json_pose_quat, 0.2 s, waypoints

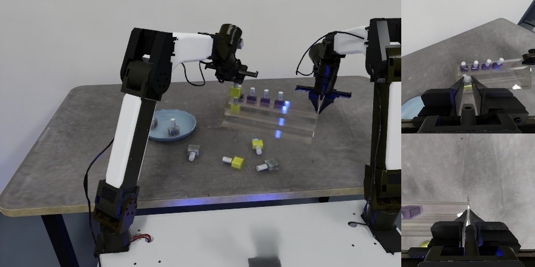R 417 -314 79, 17 -8 -98, -46 -89 0, 4. L 473 -42 177, 63 -39 -67, -54 -84 -2, 15. Camera -478 156 581, 84 -7 -53, -9 -100 -1
{"right": {"position": [0.417, -0.314, 0.079], "rotation": [0.021, 0.967, -0.235, 0.093], "gripper": 0.004}, "left": {"position": [0.473, -0.042, 0.177], "rotation": [0.105, 0.875, -0.260, 0.393], "gripper": 0.015}}

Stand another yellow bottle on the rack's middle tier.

{"right": {"rotation": [0.021, 0.967, -0.234, 0.093], "gripper": 0.000}, "left": {"position": [0.481, -0.067, 0.172], "rotation": [0.104, 0.874, -0.233, 0.414], "gripper": 0.000}}
